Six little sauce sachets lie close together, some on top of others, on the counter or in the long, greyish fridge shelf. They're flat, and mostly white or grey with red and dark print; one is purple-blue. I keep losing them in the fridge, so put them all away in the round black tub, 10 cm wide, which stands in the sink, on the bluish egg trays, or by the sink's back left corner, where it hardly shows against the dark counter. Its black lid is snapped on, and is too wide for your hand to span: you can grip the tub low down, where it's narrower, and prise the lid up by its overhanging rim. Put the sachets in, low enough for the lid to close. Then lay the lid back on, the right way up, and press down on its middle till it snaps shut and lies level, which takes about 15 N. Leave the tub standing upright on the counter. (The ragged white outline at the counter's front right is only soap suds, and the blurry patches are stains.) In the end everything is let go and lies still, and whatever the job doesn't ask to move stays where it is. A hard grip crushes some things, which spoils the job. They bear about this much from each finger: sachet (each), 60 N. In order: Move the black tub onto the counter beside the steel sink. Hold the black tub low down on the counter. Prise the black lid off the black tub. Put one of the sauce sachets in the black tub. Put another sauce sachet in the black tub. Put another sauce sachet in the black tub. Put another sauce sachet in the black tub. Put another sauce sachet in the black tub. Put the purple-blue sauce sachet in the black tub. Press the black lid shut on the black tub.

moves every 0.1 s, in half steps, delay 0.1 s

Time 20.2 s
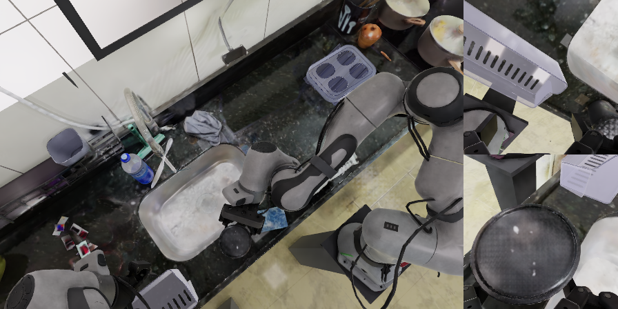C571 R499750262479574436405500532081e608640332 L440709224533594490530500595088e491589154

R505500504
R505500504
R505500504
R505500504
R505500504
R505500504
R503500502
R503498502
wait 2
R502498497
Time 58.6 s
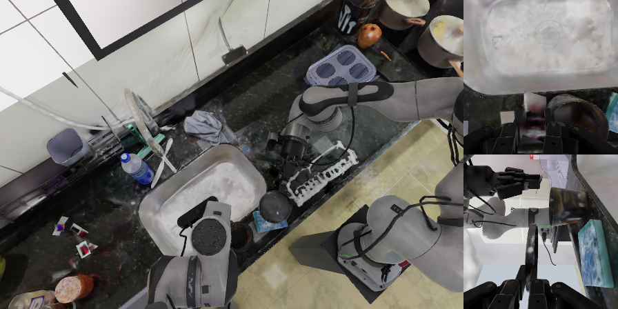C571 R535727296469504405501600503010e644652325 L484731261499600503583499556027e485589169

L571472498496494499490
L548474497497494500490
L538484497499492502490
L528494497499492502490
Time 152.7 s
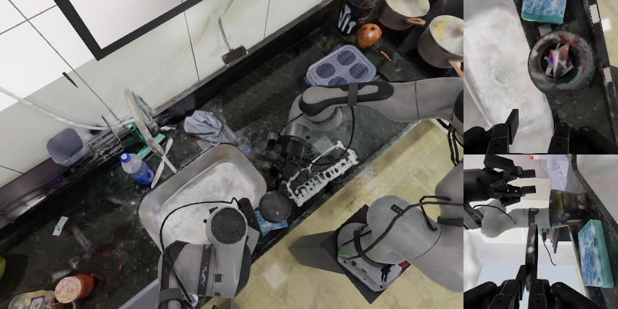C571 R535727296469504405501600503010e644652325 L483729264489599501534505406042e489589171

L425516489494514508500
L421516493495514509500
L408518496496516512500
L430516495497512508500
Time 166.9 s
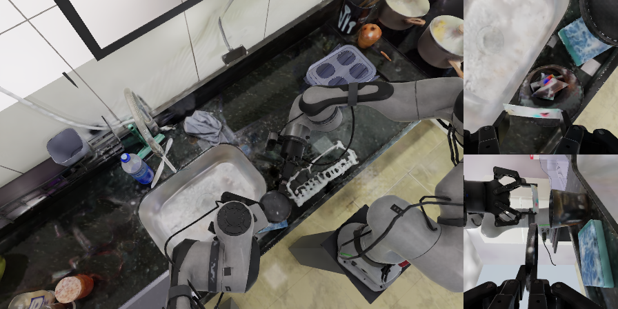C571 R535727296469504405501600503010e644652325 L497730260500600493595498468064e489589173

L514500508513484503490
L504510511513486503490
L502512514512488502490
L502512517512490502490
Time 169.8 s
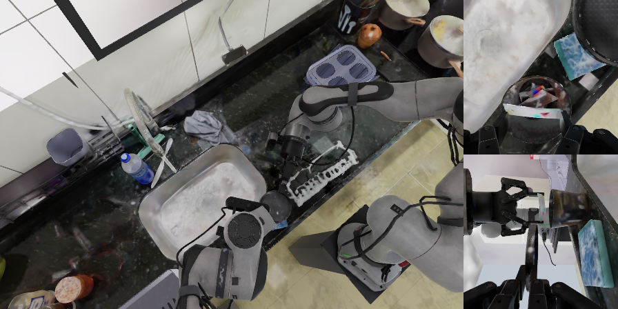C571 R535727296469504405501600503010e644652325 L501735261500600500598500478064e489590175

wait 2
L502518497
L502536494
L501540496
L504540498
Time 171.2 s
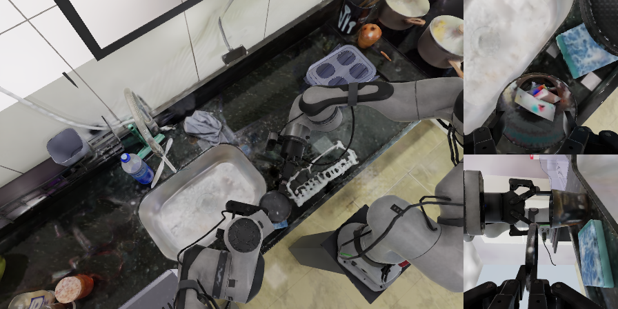C571 R535727296469504405501600503010e644652325 L501740260499600501597501478071e487590179

L506502505
L506500505
L503498502
hold
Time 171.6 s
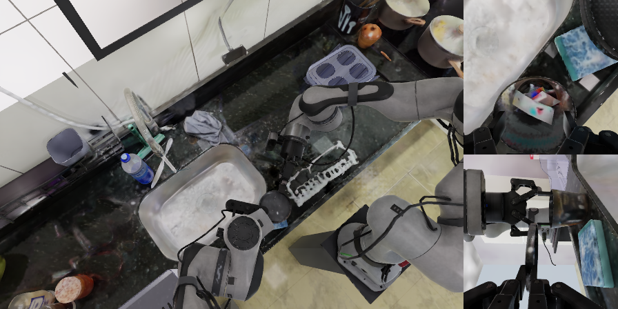C571 R535727296469504405501600503010e644652325 L501741261500600500598500478071e486591181

hold
hold
L498468499
L498438499
L497422498
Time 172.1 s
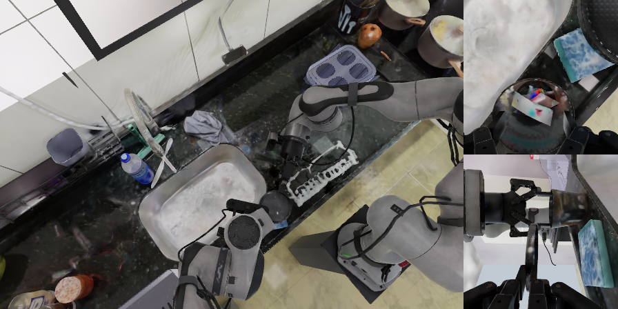C571 R535727296469504405501600503010e644652325 L502740261501600500598499479071e486590180

L495420493498492503485
L499426489499482504485
L501442486499472502468
L502454484499464502478
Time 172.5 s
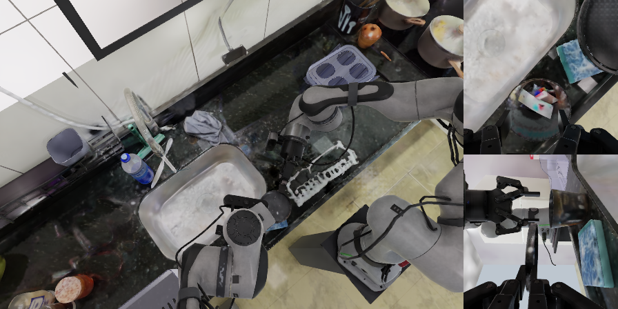C571 R535727296469504405501600503010e644652325 L501731263500600501599500485058e490589172

R483506496 L504464483498462499462
R469508494 L505468484498464499469
R457512489 L507472485498468499478
R459510490 L508476486498478499487
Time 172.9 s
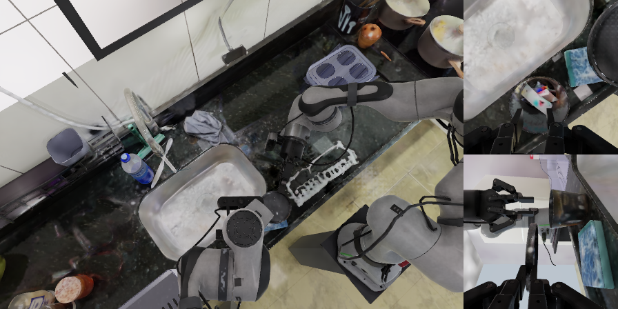C571 R534728295469504405501600504010e644653325 L500727262499600501600500503027e493589168

R458510492 L508478486498482499477
R463510496 L508480486497484498481
R463508499 L507480488497484498484
R464508500 L507480488497486498493
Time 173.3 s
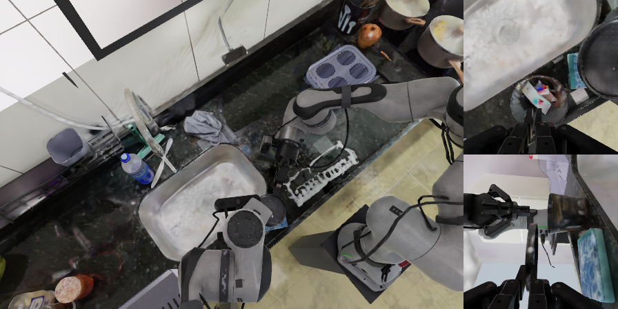C571 R530729293470504405500600504010e641654327 L501726262499600501599501512003e494589166

R465508503 L506480489498486499500
R465508503 L506480489498486499500
R463508504 L506482489498488499500
R468506505 L506484489498490499500
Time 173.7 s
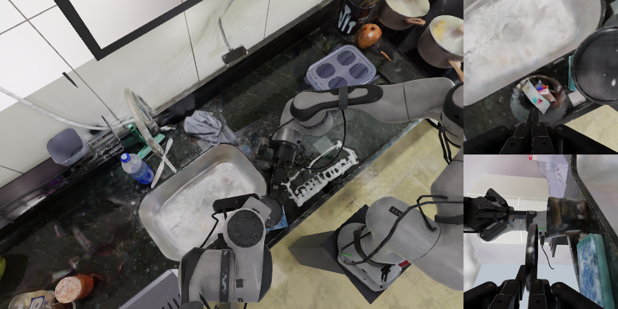C571 R528729292470504405500600504010e640655328 L501725262499600501598501518000e494589165

R474504507 L506484489498494499500
R478504508 L506486489
R480502509 L506486489
R481502508 L506486489
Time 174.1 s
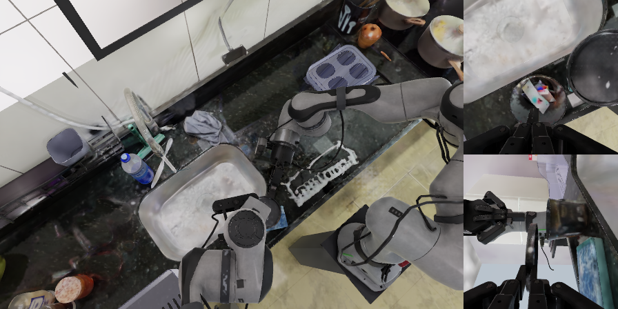C571 R526730292470504405500600504010e639656328 L501725262499600501598501521000e495589165

R481502508 L505488491
R484502508 L502490494
R486500504 L501496496
R492500504
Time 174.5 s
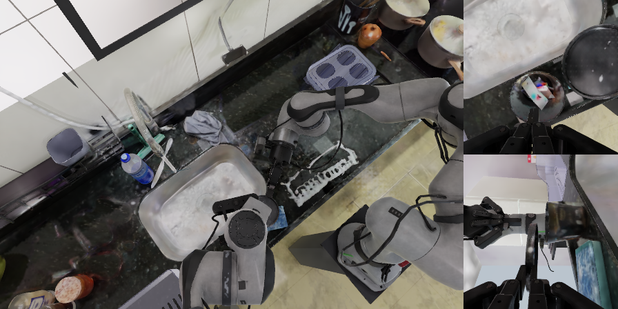C571 R525730293469504405501600504010e639657329 L501723261499600500597501523000e496589163

hold
L500504497
L500504497
L500504497
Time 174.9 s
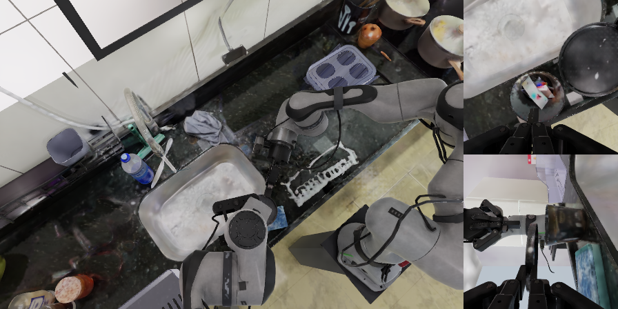C571 R524730293469504405501600504010e638658329 L501722261499600500598500522000e496590162

L500504497
L500504497
hold
hold
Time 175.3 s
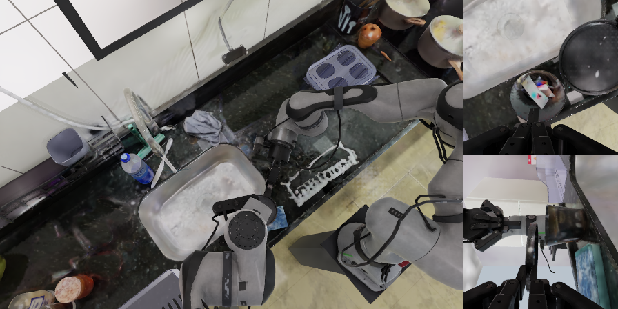C571 R524730293469504405501600503010e638658329 L501723260500600500598501521000e496590162

hold
R504498498
R504498498
R504498498
R504500498
R504500498
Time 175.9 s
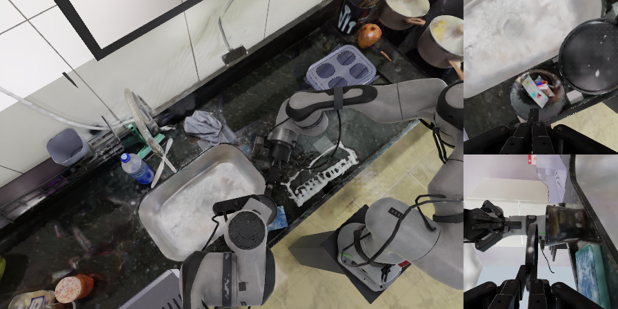C571 R523730293469503405501600503010e638658329 L501723260500600500598500522000e496590162

R504500498
R504500498
R502500497
R502500497
R502500497
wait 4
R483502479
R466504460
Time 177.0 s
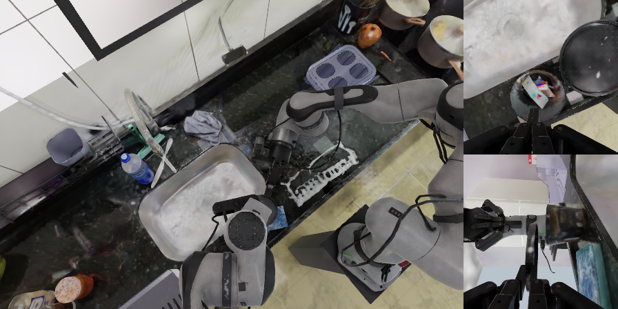C571 R524730293469503405501600503010e638658329 L501723260500600500598500522000e496590162

R446506442
R434508432
R426506429
R424506429
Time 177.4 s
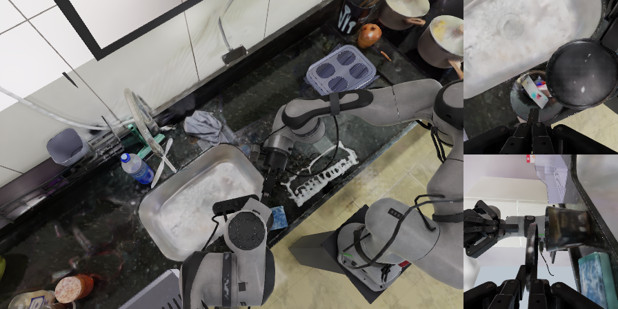C571 R519731285469505405501600505010e636658330 L501723260500600500598500522000e496590162

R426506436
R434508445
R444506458494504501491
R456512475494504501491 L500510503
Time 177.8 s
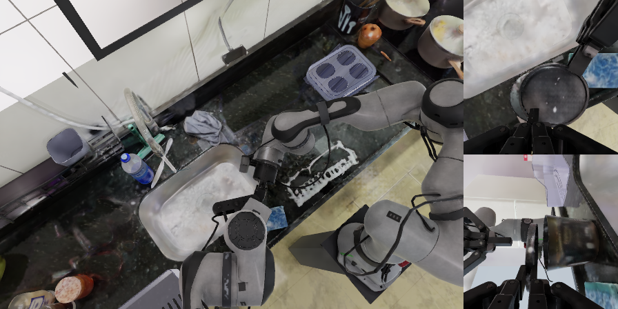C571 R511732275470506405501600505010e631661333 L501723260500600500598500522000e496589162

R467518487496504499491 L500520503
R475526496496504499491 L499526502
R480532499 L497528500
R482534501 L496526502
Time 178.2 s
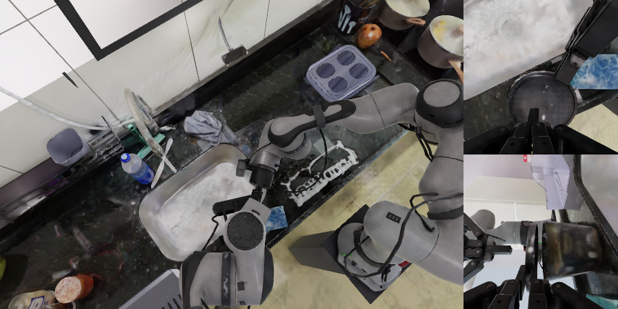C571 R509733273470505405502600505010e629663333 L502725261501600500598499522000e495589164

R480528499e478524508 L494518501
R480524499e478520508 L493516502
R480520499 L492516504
R482516501 L490520503
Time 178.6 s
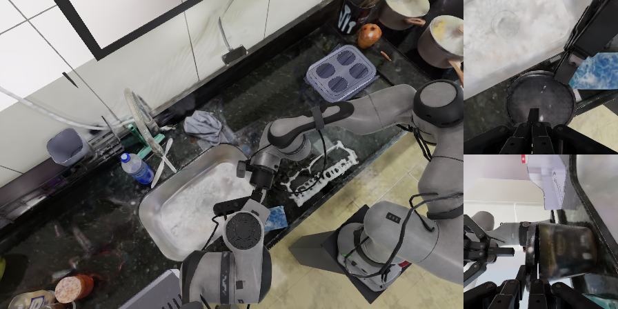C571 R508735273469504405503600503010e629664334 L502728261502600500598498521000e493589167

R483516502 L490518503
R483514502 L492514501
R486514502 L493508502
R489510501 L493504502499496504500
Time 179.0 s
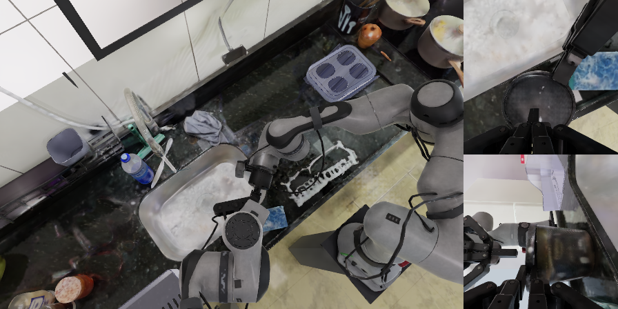C571 R507736273469504405502600504010e627665334 L502730261502600500598498520000e492589169

R493508502 L493500502499496504500
R496508502 L495500503
R500506503 L498498503
R500506503
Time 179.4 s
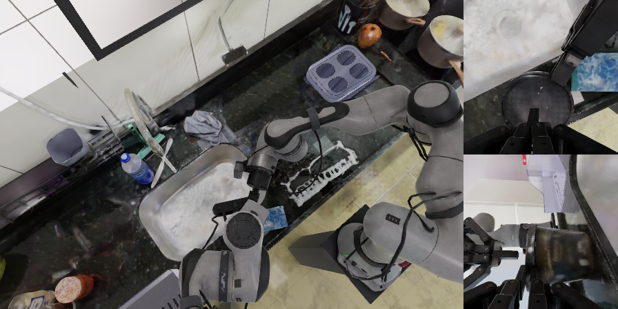C571 R506736272469503405501600502010e626666335 L501731261500600500598500521000e492589170

R500506503
R500506503 L500498503
R500506503
R500506503
R500506503
R500506503
R500506503
R500506503503500500522
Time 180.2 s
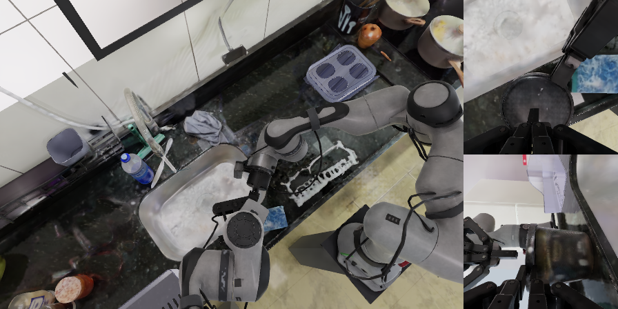C571 R506737272469503405501600502010e626667335 L501730261500600500598500522000e492589170

R500506503503500500522
R500506503503500500522
R505496497500498500512
R505488491
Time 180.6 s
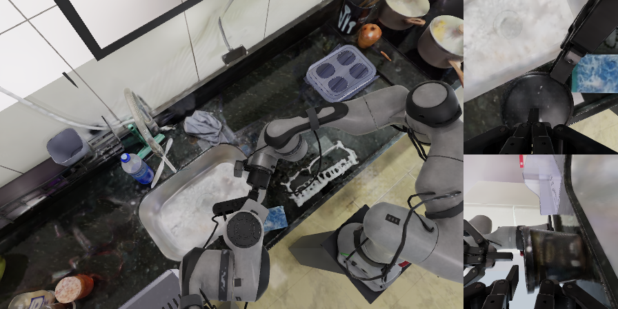C571 R506739274467504406502600504030e626667335 L501731261500600500598500522000e492589170

R505488491
R506488492
R505488494
R504488495
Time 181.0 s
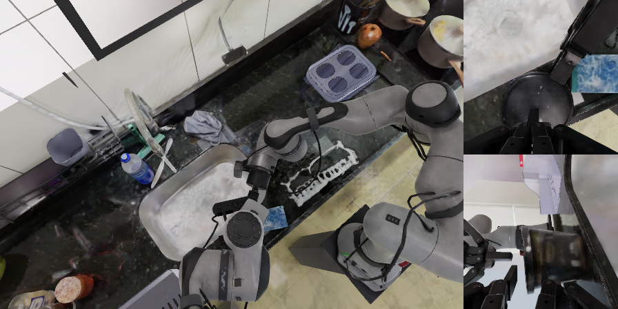C571 R506739273468504405502600504032e626667335 L501731261500600500598500522000e492589170

R504490498
R506492499
R506494502
R507496511
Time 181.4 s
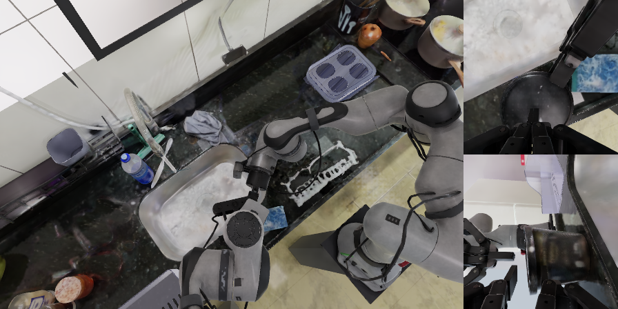C571 R506738272469504405501600504032e626667335 L501731261500600500598500522000e492589170

R509496517
R511496524 L500508500
R510498529 L500516500
R509500533 L503524500
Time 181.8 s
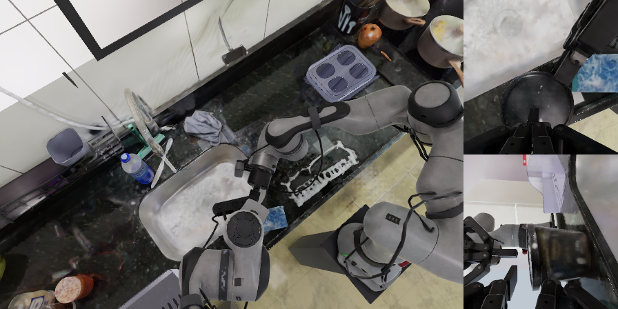C571 R507737274468503405501600503032e627666334 L501731261500600499598500521000e492589171

R507500533 L504532501
R507500533 L506532502
R507500533 L508530503
R507500533 L509528502
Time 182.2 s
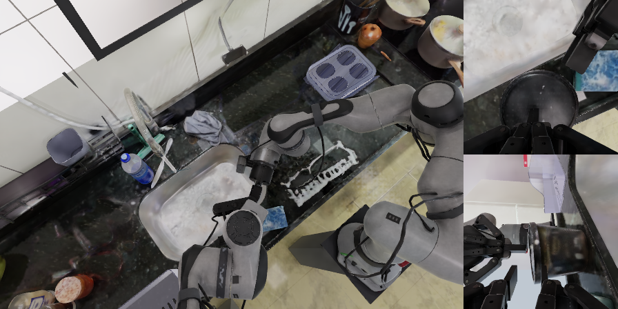C571 R508736278468503405500600503032e628665334 L501734260500600498598501520000e490590174

R507502533 L507524501506496499500
R504502524 L507522498506496499500
R502502517 L507522495506498502500
R500502510 L505524494506498502500
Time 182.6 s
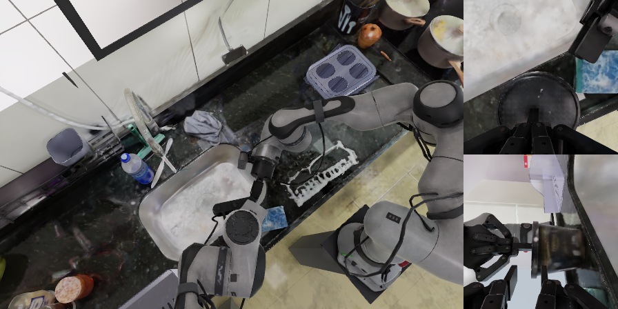C571 R509736281468503405500600503032e629665334 L501736260500600497598500521000e488590177

R498502509 L505528491
R498502509 L504532488
R498502509 L506536487
R499502507 L507540482
